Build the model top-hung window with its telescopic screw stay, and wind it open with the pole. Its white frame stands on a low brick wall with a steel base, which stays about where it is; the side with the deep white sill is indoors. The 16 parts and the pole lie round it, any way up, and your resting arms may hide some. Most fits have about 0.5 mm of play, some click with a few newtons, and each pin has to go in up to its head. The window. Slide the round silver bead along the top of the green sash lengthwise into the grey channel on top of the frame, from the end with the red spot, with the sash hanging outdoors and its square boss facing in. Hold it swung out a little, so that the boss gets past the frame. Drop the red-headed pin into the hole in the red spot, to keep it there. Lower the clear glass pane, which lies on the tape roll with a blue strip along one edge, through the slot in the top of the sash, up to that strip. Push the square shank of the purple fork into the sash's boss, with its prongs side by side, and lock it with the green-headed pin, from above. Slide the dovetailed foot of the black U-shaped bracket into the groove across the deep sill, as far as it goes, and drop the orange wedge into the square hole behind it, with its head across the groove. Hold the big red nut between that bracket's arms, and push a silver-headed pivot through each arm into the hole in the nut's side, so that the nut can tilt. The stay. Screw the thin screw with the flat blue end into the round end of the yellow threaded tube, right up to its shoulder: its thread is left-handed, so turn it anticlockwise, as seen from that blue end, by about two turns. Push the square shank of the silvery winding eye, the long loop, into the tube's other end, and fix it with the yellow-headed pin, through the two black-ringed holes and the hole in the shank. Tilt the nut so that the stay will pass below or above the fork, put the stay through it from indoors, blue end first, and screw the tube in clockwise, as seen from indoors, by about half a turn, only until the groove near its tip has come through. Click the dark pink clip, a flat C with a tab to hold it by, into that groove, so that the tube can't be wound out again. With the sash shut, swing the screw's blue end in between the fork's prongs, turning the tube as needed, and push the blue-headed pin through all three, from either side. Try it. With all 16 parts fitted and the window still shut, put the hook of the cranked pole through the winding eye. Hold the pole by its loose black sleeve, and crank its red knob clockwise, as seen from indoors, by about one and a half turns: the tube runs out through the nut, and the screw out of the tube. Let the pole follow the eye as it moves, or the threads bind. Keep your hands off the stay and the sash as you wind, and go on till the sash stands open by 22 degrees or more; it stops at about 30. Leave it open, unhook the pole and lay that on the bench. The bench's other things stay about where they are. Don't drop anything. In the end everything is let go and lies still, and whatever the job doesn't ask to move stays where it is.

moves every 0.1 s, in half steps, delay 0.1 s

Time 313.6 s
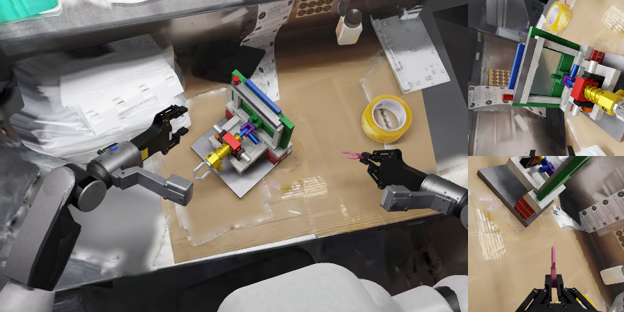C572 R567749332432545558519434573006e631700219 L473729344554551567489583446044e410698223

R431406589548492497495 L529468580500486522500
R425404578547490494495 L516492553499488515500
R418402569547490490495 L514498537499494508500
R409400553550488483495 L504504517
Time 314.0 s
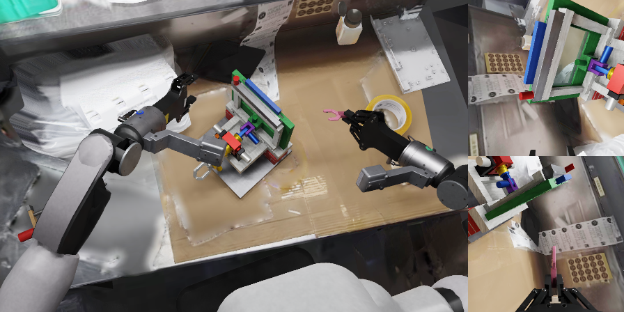C572 R554731349431527567512413548006e629709230 L478725358540558571482581444044e415699238

R403398542551486479495 L503500508e509508505
R394404519556484472495 L502500501e506508500
R389410505560482465495 L503500499
R389428477559480463495
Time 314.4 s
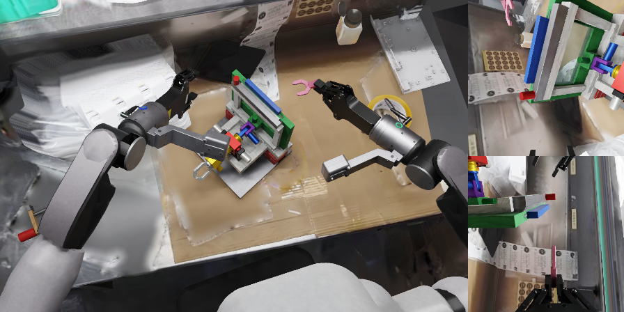C572 R535714356429516568490401513006e629713245 L478725360538559571482580444044e416699240

R397444461561480459495e499498559
R407470441560480456495e503492544
R414486433558480456495
R427512427553480456495
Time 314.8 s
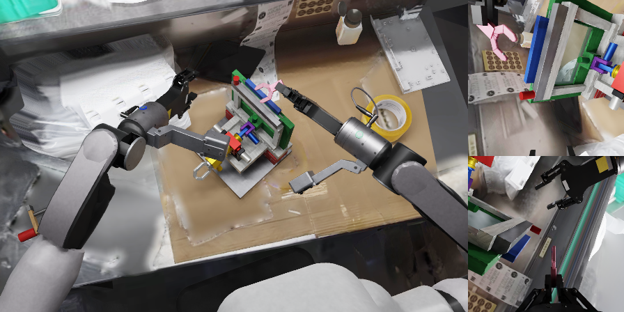C572 R519706350425510565464411473006e629713256 L478725360538559571482580444044e416699240

R439530430552482454495
R453552439546486451495
R461564451545488449495
R474576468543494448495
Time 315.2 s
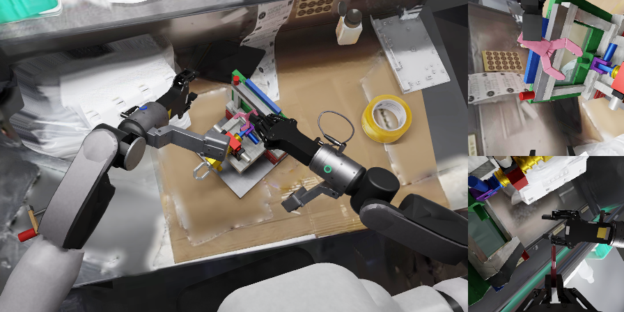C572 R506713336422514561441451436006e630710263 L478725360539559571482580443044e416699240

R482580485542500447495
R488570498532504456495
R490552503526504467495
R493534506519504477495e485502533
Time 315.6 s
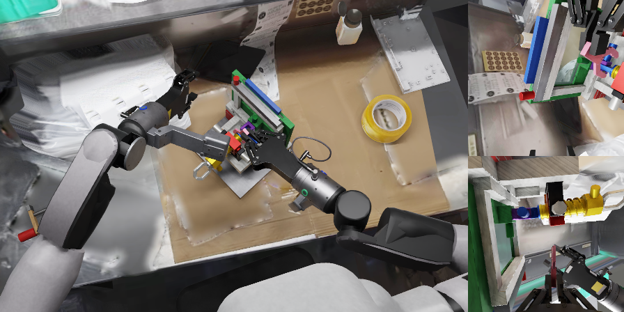C572 R503727334429522567430493429006e627712267 L478725360539559571482580443044e416699240

R494526504513502483495e491492539
R496510505508500490495
R499504502
R500500500
